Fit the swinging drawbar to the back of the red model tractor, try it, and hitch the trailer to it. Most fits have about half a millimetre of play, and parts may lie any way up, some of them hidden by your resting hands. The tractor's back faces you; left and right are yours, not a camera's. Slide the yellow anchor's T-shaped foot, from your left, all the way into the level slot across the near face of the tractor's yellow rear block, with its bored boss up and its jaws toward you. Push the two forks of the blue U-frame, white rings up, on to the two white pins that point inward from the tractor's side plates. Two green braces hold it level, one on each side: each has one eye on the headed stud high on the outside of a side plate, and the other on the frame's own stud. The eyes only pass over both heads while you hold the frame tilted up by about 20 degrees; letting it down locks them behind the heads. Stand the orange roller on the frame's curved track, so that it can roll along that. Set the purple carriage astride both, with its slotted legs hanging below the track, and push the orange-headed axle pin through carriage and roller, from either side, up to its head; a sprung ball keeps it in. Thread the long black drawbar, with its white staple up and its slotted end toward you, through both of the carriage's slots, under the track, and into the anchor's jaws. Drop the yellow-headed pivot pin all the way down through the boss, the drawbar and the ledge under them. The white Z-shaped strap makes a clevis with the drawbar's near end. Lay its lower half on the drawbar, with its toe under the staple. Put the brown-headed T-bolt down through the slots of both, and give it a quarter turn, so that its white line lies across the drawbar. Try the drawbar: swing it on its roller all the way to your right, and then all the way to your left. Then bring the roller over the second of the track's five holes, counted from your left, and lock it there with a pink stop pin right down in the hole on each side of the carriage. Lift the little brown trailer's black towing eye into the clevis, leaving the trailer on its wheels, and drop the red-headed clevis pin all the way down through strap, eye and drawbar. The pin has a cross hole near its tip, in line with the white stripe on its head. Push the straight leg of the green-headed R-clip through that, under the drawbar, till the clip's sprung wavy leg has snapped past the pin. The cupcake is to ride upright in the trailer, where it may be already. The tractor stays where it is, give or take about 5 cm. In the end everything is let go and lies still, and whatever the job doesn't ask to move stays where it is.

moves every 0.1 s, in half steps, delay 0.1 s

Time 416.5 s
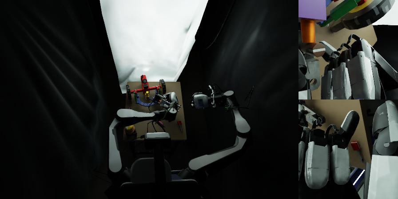C561 R588767397501600499600499504025 L528776398471594516551501586014

hold
hold
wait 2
L490500487500516500490
L480500472500534500490
L471504459499542499490
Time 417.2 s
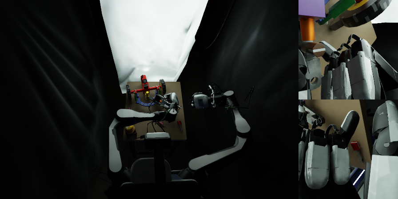C561 R588767397501600499600499504025 L530776396473594520560500580014

L454504461499540499490
L451502464497540500490
L448502467497540500490
L445502470497538500490
L442502473499538501490
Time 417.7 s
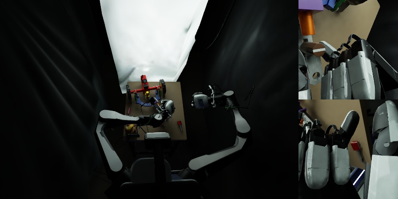C561 R588767397501600499600499504025 L522776387482594528584501554014

L441502477497538500490
L439502478497536500490
L437502481499536499490
L435500485499536499490
L432500494497536500490
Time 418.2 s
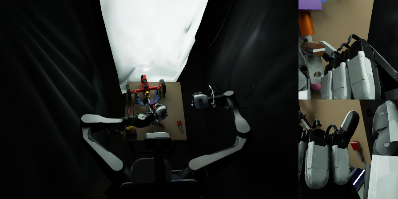C561 R588767397501600499600499504025 L512776382492594534598500521014

L428500501497532500490
L428500504497534503490
L428500506501540507490
L428500509499538504490
L431500515500536503490
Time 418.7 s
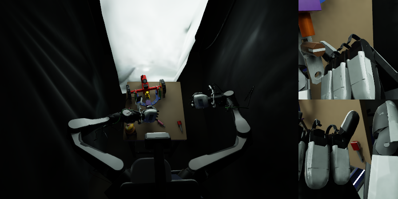C561 R588767397501600499600499504025 L500777381504594533599500488014

L438500519501536501490
L445498518500536500490
L450498521499532499490
L459498521499528499490
L467498521500522500490
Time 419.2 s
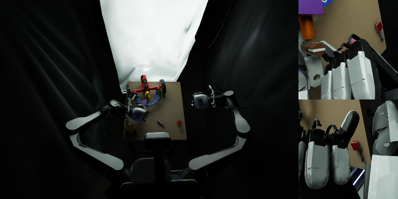C561 R588767397501600499600499504025 L487776384513594531591501459014

L487496513499512499490
L493496510499510499490
L493496510500512497490
L489496511500514497490
L487498513499512499490
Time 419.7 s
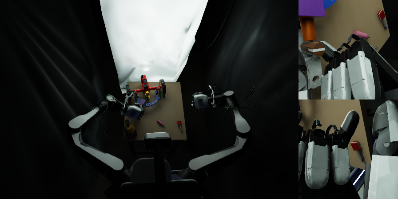C561 R588767397501600499600499504025 L483776386517594529585501447014

L487498513499510499490
L491496511500512497490
L496496507501506499490
L501496504
L503496503
